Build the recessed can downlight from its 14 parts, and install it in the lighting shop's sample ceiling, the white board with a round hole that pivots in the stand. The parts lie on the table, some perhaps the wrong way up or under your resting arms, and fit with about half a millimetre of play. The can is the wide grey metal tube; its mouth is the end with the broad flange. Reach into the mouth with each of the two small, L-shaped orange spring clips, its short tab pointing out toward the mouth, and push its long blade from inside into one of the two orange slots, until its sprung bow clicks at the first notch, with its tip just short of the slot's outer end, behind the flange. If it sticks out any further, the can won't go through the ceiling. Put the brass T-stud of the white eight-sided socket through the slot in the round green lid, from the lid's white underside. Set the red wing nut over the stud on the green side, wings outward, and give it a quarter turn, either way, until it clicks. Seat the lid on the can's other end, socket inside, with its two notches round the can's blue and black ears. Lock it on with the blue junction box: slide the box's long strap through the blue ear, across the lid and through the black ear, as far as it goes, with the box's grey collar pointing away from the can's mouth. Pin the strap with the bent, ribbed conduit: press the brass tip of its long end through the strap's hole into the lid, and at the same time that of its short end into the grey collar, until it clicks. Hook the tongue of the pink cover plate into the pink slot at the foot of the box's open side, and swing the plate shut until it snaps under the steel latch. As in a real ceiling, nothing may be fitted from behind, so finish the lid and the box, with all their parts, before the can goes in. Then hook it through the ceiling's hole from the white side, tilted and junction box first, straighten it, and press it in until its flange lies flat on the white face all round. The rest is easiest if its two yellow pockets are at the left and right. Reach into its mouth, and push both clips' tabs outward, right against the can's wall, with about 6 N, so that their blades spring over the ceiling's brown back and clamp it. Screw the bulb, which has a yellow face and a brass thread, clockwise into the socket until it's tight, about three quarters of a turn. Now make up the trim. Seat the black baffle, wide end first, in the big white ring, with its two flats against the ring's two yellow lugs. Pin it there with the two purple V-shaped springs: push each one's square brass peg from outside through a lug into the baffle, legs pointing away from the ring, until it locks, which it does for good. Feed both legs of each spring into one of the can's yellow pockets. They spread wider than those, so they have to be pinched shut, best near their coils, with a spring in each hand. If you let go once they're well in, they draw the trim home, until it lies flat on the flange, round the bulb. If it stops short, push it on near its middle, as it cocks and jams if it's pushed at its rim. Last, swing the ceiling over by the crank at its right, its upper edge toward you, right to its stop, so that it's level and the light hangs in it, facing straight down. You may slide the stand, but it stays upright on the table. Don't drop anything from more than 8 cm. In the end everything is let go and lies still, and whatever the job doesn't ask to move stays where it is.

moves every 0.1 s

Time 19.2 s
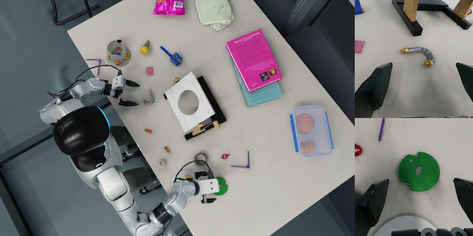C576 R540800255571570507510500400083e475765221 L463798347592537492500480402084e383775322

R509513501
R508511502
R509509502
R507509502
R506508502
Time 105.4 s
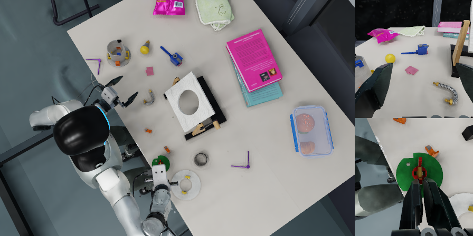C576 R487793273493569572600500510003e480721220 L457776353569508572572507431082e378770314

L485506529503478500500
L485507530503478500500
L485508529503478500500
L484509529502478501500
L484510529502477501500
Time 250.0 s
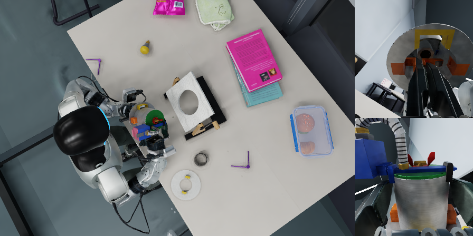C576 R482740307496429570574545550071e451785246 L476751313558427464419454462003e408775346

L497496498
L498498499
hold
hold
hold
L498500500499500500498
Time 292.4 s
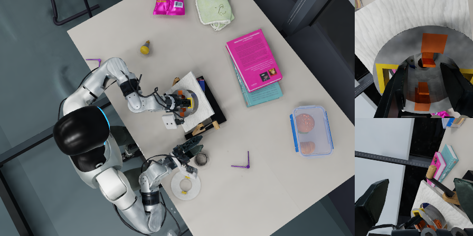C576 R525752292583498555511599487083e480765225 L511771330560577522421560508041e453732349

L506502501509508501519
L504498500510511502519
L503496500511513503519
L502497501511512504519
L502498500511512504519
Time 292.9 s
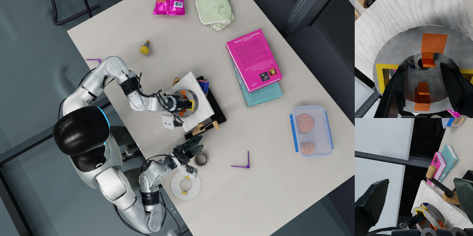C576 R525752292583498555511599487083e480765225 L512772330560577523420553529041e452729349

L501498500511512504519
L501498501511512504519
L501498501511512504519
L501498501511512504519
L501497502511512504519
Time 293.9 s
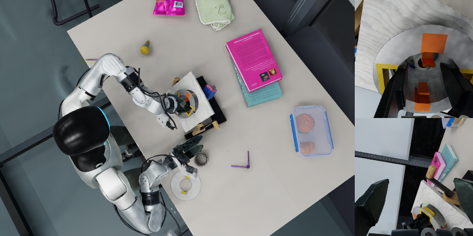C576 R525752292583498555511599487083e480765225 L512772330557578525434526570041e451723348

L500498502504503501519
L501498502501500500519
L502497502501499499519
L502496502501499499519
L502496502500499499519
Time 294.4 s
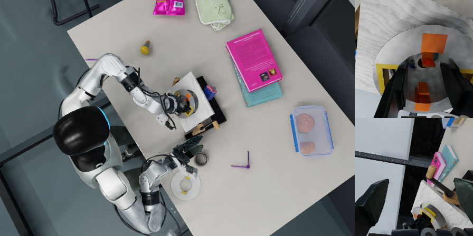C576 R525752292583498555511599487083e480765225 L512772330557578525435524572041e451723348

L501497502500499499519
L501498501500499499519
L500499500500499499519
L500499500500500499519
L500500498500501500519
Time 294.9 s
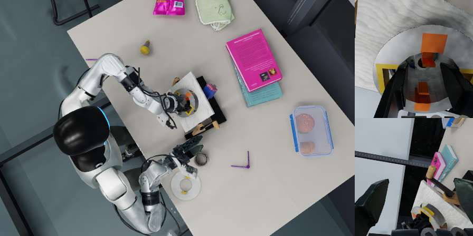C576 R525752292583498555511599487083e480765225 L512771331557578526434524571041e451722348

L500500499500501500519
L500500499500500500518
L501500499500500500519
L501500500500500500519
L500500500500500500519
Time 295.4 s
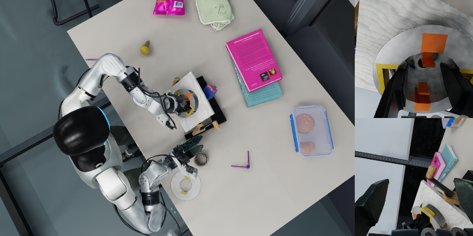C576 R525752292583498555511599487083e480765225 L512771330557578526435524572041e451722348

L500500501500500500519
L500499500500500500519
L502502501500500500519
L504504502500500499519
L504504502500500499519
L501504502500500500519
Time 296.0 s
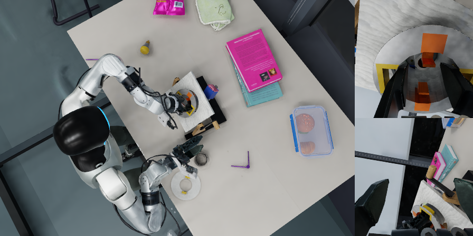C576 R525752292583498555511599487083e480765225 L514771331559577526435525572041e451723348

L499504502500499501519
L500505502500499501519
L501506503500499501519
L502507503500499501518
L502507503500500501519
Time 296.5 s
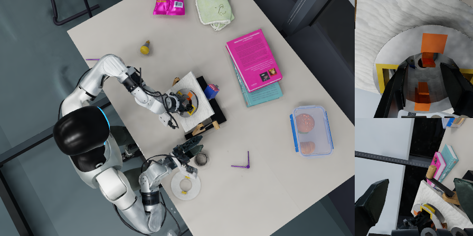C576 R525752292583498555511599487083e480765225 L514772331559577526435526571041e452723348

L501506502501500501518
L499505502501500501519
L499504502501500501519
L499504503500499501518
L499504502500499501519
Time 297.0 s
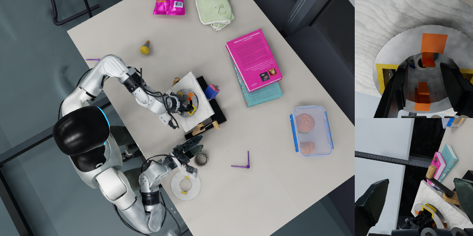C576 R525752292583498555511599487083e480765225 L515773331558577526435525572041e452724348

L499503502500500501518
L499501501500500501519
L499501500500500500519
L500500500500500500518
L500500500500500500519
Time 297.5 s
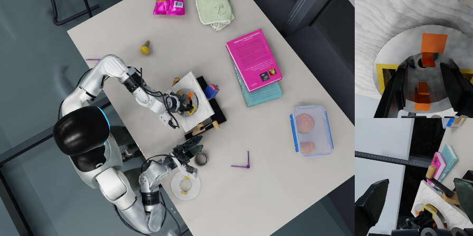C576 R525752292583498555511599487083e480765225 L515774332558577526435525572041e452724348

L499500500500500500519
L500500500500500500518
L499500500500500500519
L499501500500500501519
L499501500500500501518
L499500500500500500518
L501501501500500500519
L502503501500500500518
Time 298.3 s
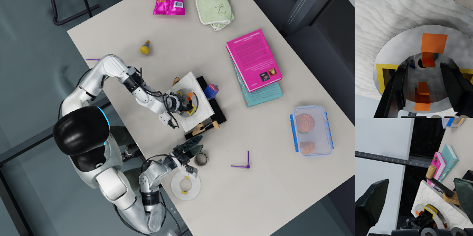C576 R525752292583498555511599487083e480765225 L514774332558577526435524572041e452724348

L503504502500500500518
L504504501500500500519
L503502501500500500519
L502501501500500500519
L501501500500500500519
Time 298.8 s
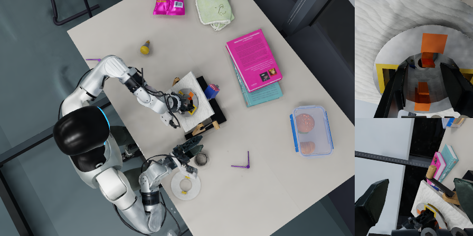C576 R525752292583498555511599487083e480765225 L515775332557578526435524572041e453725347

L501500500500500500518
L500500500500500500519
L502502501500500500518
L504505502500500500519
L504504502500500499519
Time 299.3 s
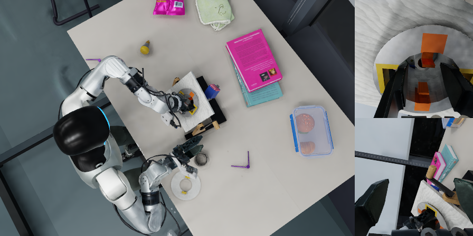C576 R525752292583498555511599487083e480765225 L516776333557578526434524571041e453725347

L504504502500500499518
L505505502501501500519
L504504502501500500518
L502502501501500500518
L502502501500500500518
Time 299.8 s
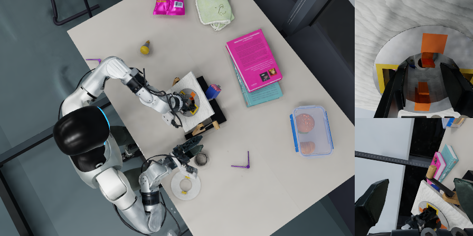C576 R525752292583498555511599487083e480765225 L517777333557578526435524572041e453726347

L501502501500500500518
L501502501500500500518
L501502501500500499518
L501502501500500499518
L501502501500500499518
L501502501500500499519
L501502501500500500518
L501502501500500500518
L501502501500500500519
L501502501500500500519
L501502501500500500518
L501502501500500500478
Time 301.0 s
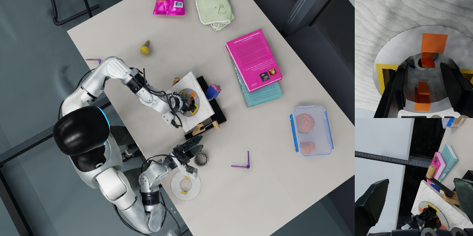C576 R525752292583498555511599487083e480765225 L517777333558577526435524572038e454726347

L501502501500500500478
L500502501500500500485
L497504499
L497504499
L500500500500500500500
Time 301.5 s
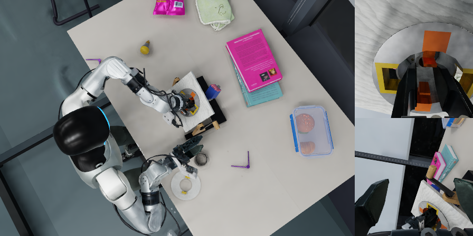C576 R525752292583498555511599487083e480765225 L518777333559577526435525572020e454726347

L500500500
hold
hold
hold
hold
L494493496
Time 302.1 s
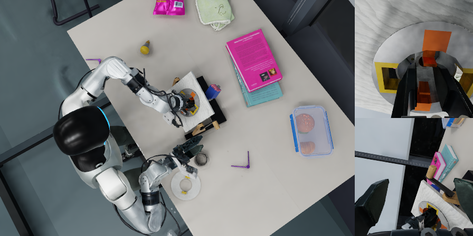C576 R525752292583498555511599487083e480765225 L517777333559577526435525571020e453726347

L488486493
L485480491
L484479489
L482479493496500500500
L481478498493500500500
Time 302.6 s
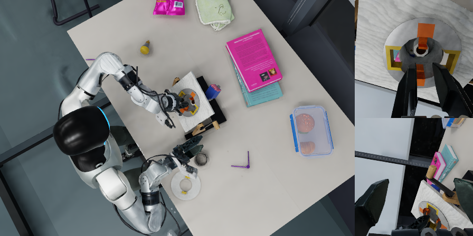C576 R525752292583498555511599487083e480765225 L511768332559576526435526571020e448722350

L479476512486499499500
L478475520481499498500
L483479516478499497500
L488487505478500497500
L493491501478498496495
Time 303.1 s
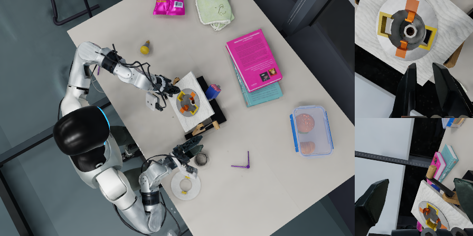C576 R525752292583498555511599487083e480765225 L503760340561579510433544560020e433720358

L495491502478496495495
L498493499477495495500
L499493498477493495500
L500495496478492495500
L501495496479491494500
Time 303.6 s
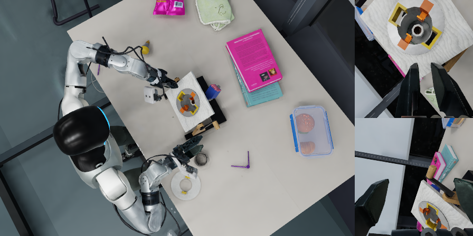C576 R525752292583498555511599487083e480765225 L502758342567574492431565532016e425723360

L502497494479490494495
L502498493480489495495
L503499492481487495500
L504500491481487495500e499510503
L504501491482485496500e503511502
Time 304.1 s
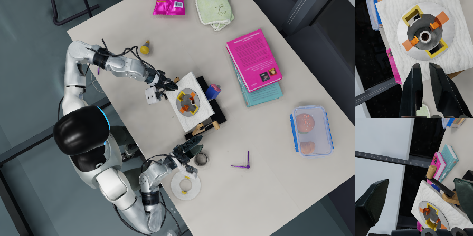C576 R525752292583498555511599487083e480765225 L503760340574566486433574499011e424726361

L506500491483484495500
L507499489485483496500
L506503490486482498500
L506506490487481499500
L505508491488480500500
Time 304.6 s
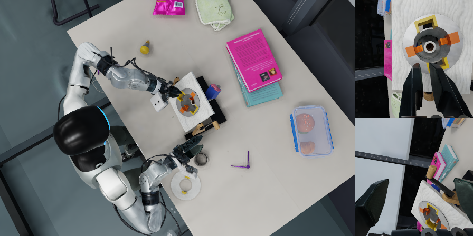C576 R525752292583498555511599487083e480765225 L506761335579560493441574467011e431730361

L506508491491480502500
L505507492494481503500
L504506495495484503500
L503505500497487503500
L503503499498490503500
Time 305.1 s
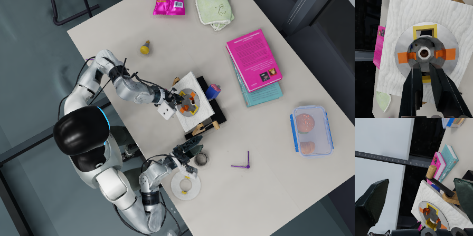C576 R525752292583498555511599487083e480765225 L508765331577563506448568449011e444734356

L503502497499492503500
L503503497499492503500e514497490
L503503498499492503500e512495491
L502505496499493503500
L500506496499496503500
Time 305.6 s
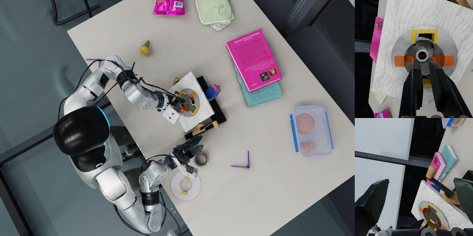C576 R525752292583498555511599487083e480765225 L510766329573566514451566443011e451735351

L500501499
hold
L500499498
L500499498
L500499498
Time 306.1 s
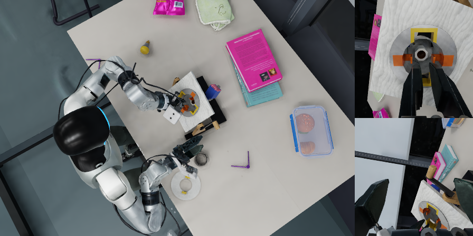C576 R525752292583498555511599487083e480765225 L510767329573567515451566443011e451735351

L500499498
hold
hold
hold
hold
L505505502
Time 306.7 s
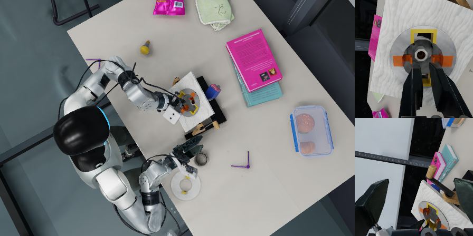C576 R525752292583498555511599487083e480765225 L510767329573567514451565442011e451735351

L509510503499499499500
L509510506
L508510507e498494502
L507508506e498491501
L506509505
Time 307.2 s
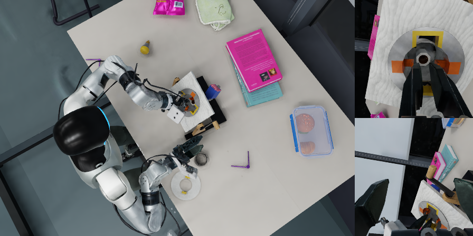C576 R525752292583498555511599487083e480765225 L513770330573566514452565441011e451734351

L504510503
L505505505
L505505505
L505506505
L504505504
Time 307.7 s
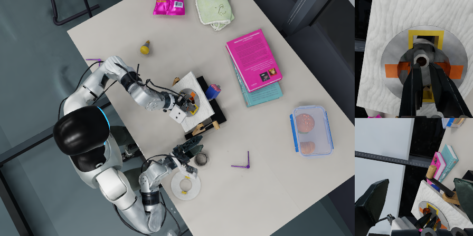C576 R525752292583498555511599487083e480765225 L515773331573567514452565441011e451735351

L503504503
L502502503
L501502502
L500501502
L500501503501500500540
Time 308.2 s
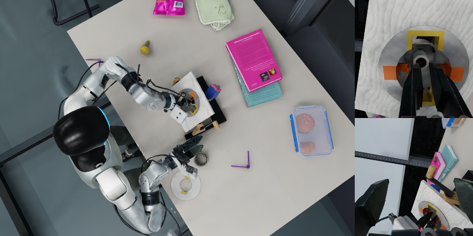C576 R525752292583498555511599487083e480765225 L516773331573567514452565441018e451735351

L500500503501500500540
L500502500500500501536
L500501500500500500519
L500500500500500500519
L500500500500500500519
L500500500500500500519
L500500500500500500519
L500500500500500500519
L500501500500500500519
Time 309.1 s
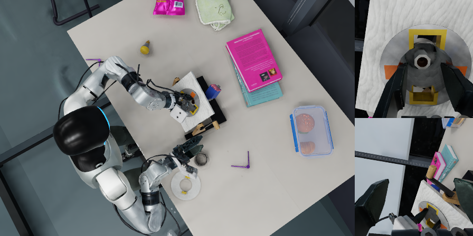C576 R525752292583498555511599487083e480765225 L516773331573567514452565441042e451735351

L500500500500500500465
L500500500500500500465
L500500500500500500475
L500500500500500500495
hold
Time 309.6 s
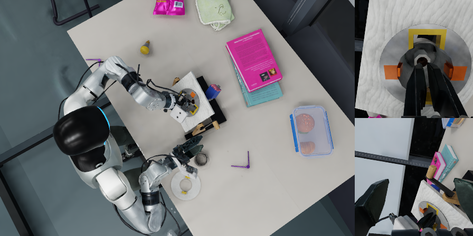C576 R525752292583498555511599487083e480765225 L516773331573567514452565441006e451735351

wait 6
L493492497
L486484493
L481477489
L480474488
L486483492e496483501
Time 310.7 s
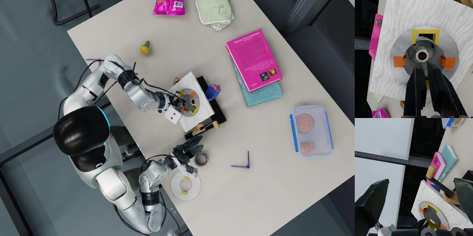C576 R525752292583498555511599487083e480765225 L510766329573566515453566442006e451733351

L492492495e496487501
L497500498
L498503498
hold
L498501499
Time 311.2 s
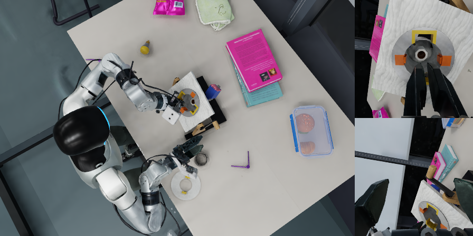C576 R525752292583498555511599487083e480765225 L509765328573567515452565441006e450730351

hold
hold
hold
hold
L495494509494496496508
L489489517489492492508
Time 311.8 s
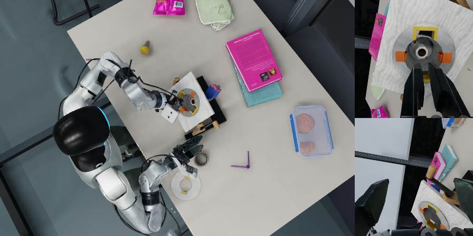C576 R525752292583498555511599487083e480765225 L507764331574566515456564438011e447730353

L485488520485490490512
L485490515485491489508
L485492515486489488512
L486493515487488488509
L486495516487488488512
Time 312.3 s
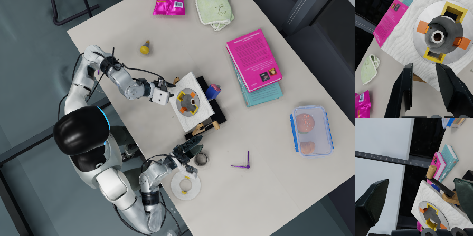C576 R525752292583498555511599487083e480765225 L500762341580557518479555419030e433734361

L486496517488487488508
L487497517489486488512
L487498517489486488508
L487500518490485488512
L487500519491484487508
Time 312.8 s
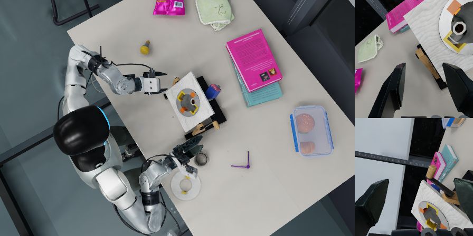C576 R525752292583498555511599487083e480765225 L493764350583548529508542409049e419739363

L488500520493483487512
L487501521494483488508
L487503521494483488512
L487505522495482488508
L487506522495482489512
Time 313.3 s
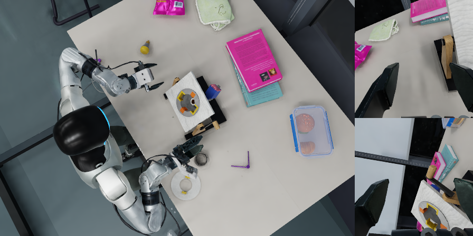C576 R525752292583498555511599487083e480765225 L486767360578540547538529412068e411743362

L486507523496481489508
L485511523496481490512
L485513523497481490509
L484516524497481491506
L483517524498480491500
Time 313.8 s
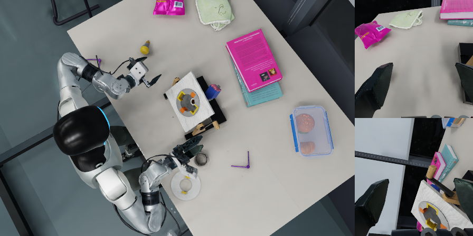C576 R525752292583498555511599487083e480765225 L479774371566534567566515427082e407750360

L483519524498480492500
L483521524498480492500
L482523524499480493500
L481525524499480493500
L482526523500481494500
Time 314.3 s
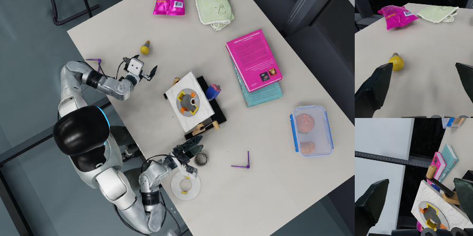C576 R525752292583498555511599487083e480765225 L472784381546531583587504451082e407760357

L483525521500483495500e497526485
L486519517500488496500e497522486
L489514515501490496500
L492509512502493497500
L493511508501494498500
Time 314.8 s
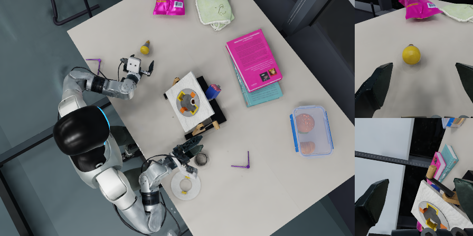C576 R525752292583498555511599487083e480765225 L467793388531530590595498468082e407769352

L494510506501495499500
L495509504501497499500
L495507504501497499500
L496507503
L496507502500498499500e498509491
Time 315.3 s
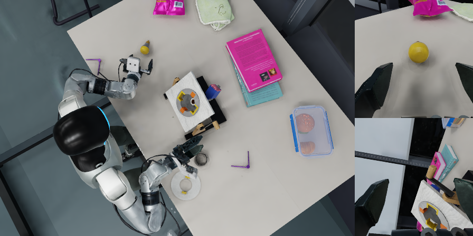C576 R525752292583498555511599487083e480765225 L465796390526530592597497474082e408771350

L496507503500498499500e498509491
L497504502
L498500501
L499501498
L500501498
L500501498
L499501498
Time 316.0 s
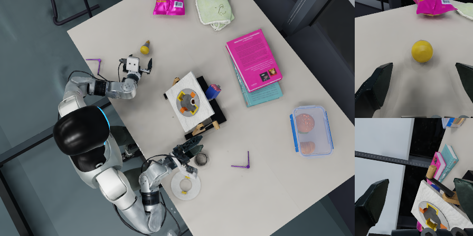C576 R525752292583498555511599487083e480765225 L464798391524530592597495477082e408773348

L500501498
L501500498
hold
hold
hold
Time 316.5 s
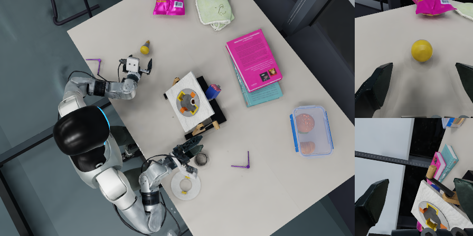C576 R525752292583498555511599487083e480765225 L464798391524530592597496476082e408773348

L502503508500500499485
L504505515500501499485
L503504517500500499493
L502504515499499499484
L502504514499499499485
